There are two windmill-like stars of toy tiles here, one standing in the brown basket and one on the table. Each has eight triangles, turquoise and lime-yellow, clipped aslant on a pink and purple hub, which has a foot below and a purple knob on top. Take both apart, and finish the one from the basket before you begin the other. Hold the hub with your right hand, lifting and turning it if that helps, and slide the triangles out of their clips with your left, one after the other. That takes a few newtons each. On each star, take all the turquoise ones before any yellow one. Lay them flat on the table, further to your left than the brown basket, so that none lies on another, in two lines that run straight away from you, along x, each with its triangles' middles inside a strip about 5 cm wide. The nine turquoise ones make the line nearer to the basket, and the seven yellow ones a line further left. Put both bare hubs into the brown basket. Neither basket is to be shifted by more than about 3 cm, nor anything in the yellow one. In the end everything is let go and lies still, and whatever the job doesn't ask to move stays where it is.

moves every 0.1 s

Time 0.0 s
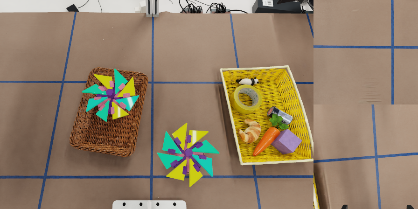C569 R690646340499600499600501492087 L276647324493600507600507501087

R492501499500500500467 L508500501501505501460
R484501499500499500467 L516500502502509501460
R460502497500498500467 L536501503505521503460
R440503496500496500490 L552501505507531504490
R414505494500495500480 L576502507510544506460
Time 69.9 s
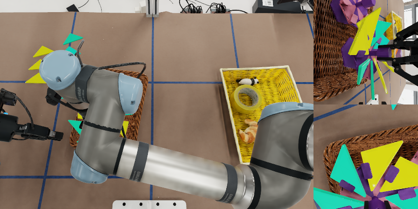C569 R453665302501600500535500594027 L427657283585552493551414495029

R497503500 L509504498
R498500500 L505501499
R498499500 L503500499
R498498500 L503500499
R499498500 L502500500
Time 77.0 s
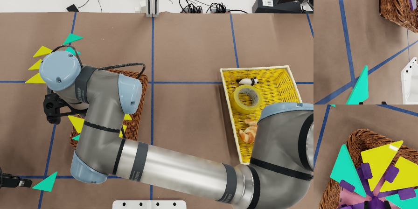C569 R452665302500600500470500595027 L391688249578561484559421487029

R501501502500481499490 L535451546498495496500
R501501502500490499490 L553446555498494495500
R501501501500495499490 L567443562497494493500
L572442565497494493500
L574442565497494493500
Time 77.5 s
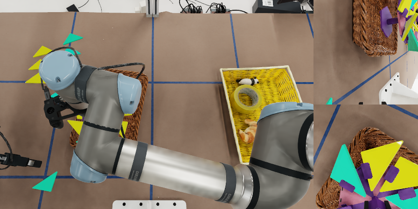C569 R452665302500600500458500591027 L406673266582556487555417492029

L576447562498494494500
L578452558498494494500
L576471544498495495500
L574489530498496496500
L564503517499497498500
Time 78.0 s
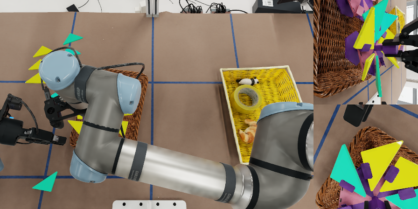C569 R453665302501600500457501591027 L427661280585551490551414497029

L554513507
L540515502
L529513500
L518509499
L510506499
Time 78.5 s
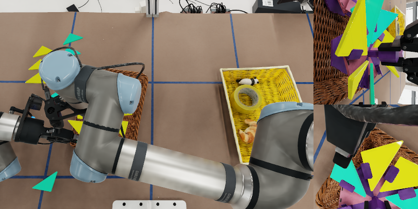C569 R453665302501600500458501591027 L441665282586550492550414498029

L505503500
L502502500
hold
hold
hold
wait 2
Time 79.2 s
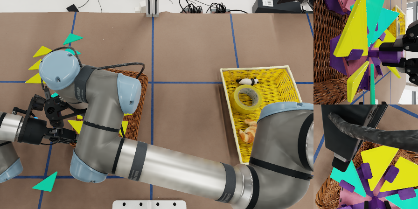C569 R453665302501600500458500591027 L442666282586551492551414498029

L499500500500500500470
L499500500500500500470
L499500500500500500470
hold
L499499500500500500486
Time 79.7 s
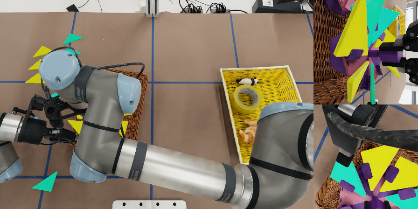C569 R453665302500600500458500591027 L442666282586550492550414498004

L499499500500500500495
L495497501500500500495
L491495501500500500495
L478487500
L465479499
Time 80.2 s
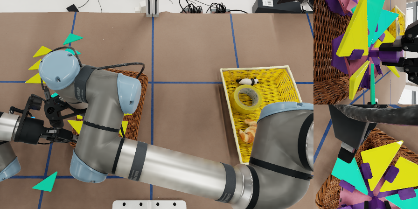C569 R453665302500600500458500591027 L440664282586551492551414498004

L447469496
L434460494
L425457492
L421457491
L411465487500499501495
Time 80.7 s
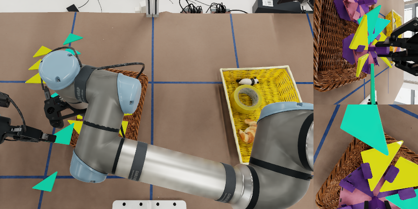C569 R453665302500600500458500591027 L420654281586551492551414498004

L403472484501498503495
L399484480501497504495
L398493478502497506495
L418515476502496506495
L438536476502496507495
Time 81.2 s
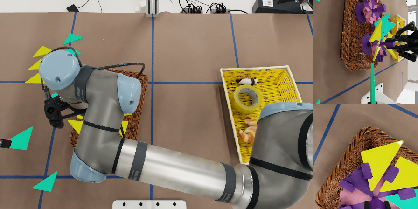C569 R453665302500600500458500591027 L391650275584554495554416499004

L472563477502496506495
L499585477501496506495
L517595479501497506495
L526598480501497506495
L527589484501498505495
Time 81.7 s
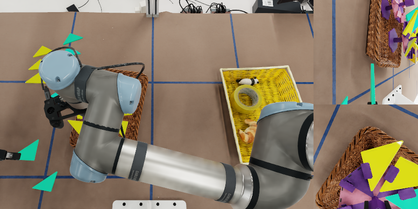C569 R453665302500600500458500591027 L389673269580560499560420500004

L525578487501499503495
L520562491
L516549494
L512536497
L509527498
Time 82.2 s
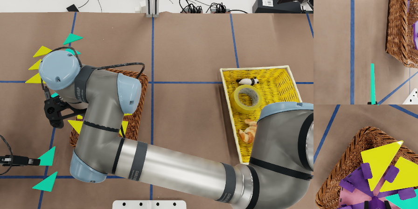C569 R453665302501600500458500591027 L394691266579561500561421500004

L507518499
L505511500
L504506500
L503503500
L503501500
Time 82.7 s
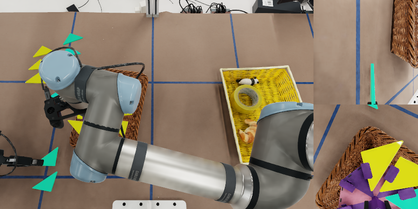C569 R453665302501600500458500591027 L395695266579561500561421500004

L503501500
L503500500
L502500500
hold
hold
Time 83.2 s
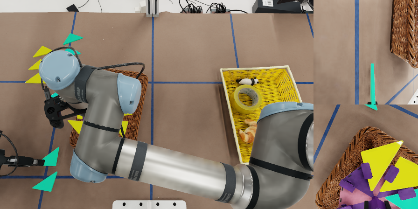C569 R453665302501600500458500591027 L396695266579561500561421500004

hold
R500500500500495500490 L499500500500499501525
R500500500500489500490 L499499500500499501525
R500500500500472500490 L495496500500500501525
R500500500500456501490 L489492499500500500525
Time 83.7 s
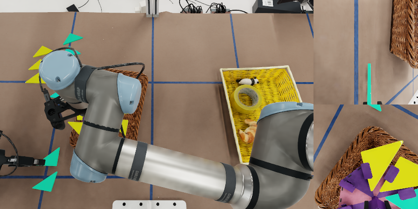C569 R453665302501600500449500586027 L396695266579562500562421500023

R500500500500443501490 L480485500500500500512
R499499500500435501490 L472478500
R500500500500431500490 L479471504500500499500
R500499500500429500490 L488466507500501498500
R500499500500427500490 L509462513500502496500
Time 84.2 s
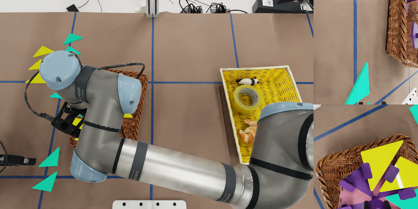C569 R453666302500600500407500537027 L391688267579561500561421500029

R499499500500424500490 L527460517500503495500
R498498500500424500490 L541459521500503494500
R498498499500425500490 L551458524500503493500
R498498499500426500490 L557456526500503493500
R498498498500427500490 L561455527500504492500
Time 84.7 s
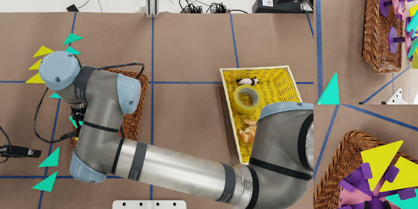C569 R453666303501600500408500460027 L402676273583556497556417498029

R498498499500427500490 L561454527500504492500
R497498499500428501490 L561455526500504492500
R497497499500439501490 L561459524500504493500
R497497498500451501490 L562464523500503493500
R498498498500467500490 L564479517500503495500
